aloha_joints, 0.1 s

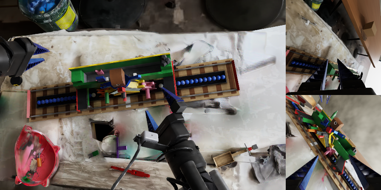R joints 9 -22 32 -79 -6 -26 -132, 334 -102 79, 83 52 -20, 49 -52 70, 103. L joints -35 62 -41 -99 56 49 3, 463 228 161, 49 -23 -84, 57 -65 50, 34. Camera 142 -205 855, 26 17 -95, 3 -99 -17
[-0.612, 1.082, -0.724, -1.735, 0.974, 0.854, 0.061, 0.33, 0.157, -0.388, 0.560, -1.377, -0.106, -0.445, -2.304, 1.00]

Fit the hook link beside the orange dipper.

[-0.521, 1.086, -0.692, -1.646, 0.889, 0.757, -0.020, 0.33, 0.157, -0.388, 0.560, -1.377, -0.106, -0.445, -2.304, 1.00]
